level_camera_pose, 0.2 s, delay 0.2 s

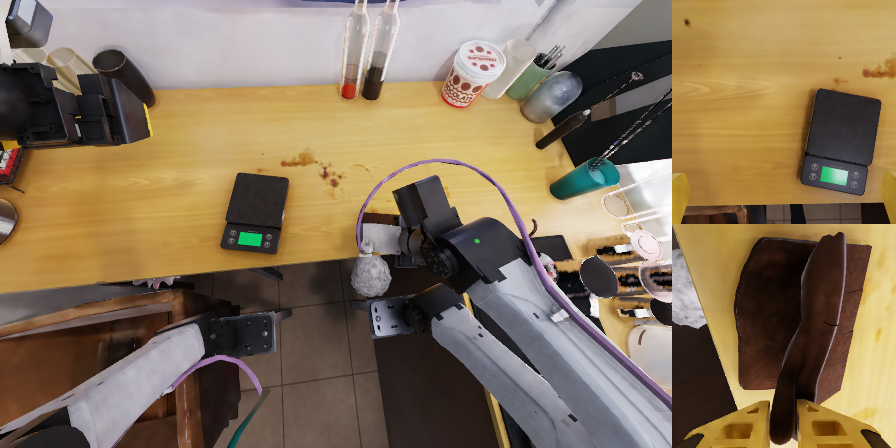R 169 480 131, 2 94 33, 0 -33 94, 9. L -275 235 193, -3 87 49, 99 -2 11, 93. Camera 544, 6 95 31, 100 -6 0
R542620283502594533500467594009 L431559298497587549599498511093

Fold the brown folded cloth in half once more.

R542624283502591541505459591000
